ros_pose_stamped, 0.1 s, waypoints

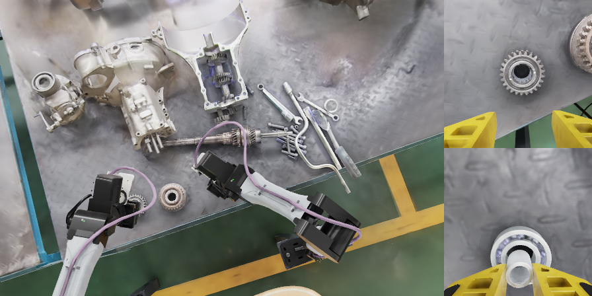R 270 -105 40, 21 16 -96, 60 -80 0, 18. L 272 166 135, 19 -10 -98, -46 -89 0, 42. Camera 130 -64 1187, 20 -7 -98, -33 -94 0
right_pose: {position: {x: 0.2700, y: -0.1052, z: 0.0396}, orientation: {x: -0.940, y: -0.315, z: -0.125, w: 0.044}}
right_gripper: {position: 0.0185}
left_pose: {position: {x: 0.2722, y: 0.1660, z: 0.1354}, orientation: {x: 0.965, y: -0.237, z: 0.106, w: 0.025}}
left_gripper: {position: 0.0419}

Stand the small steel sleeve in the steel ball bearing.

right_pose: {position: {x: 0.2719, y: -0.1063, z: 0.0355}, orientation: {x: -0.942, y: -0.308, z: -0.126, w: 0.042}}
right_gripper: {position: 0.0049}
left_pose: {position: {x: 0.2722, y: 0.1660, z: 0.1352}, orientation: {x: 0.964, y: -0.240, z: 0.108, w: 0.030}}
left_gripper: {position: 0.0417}
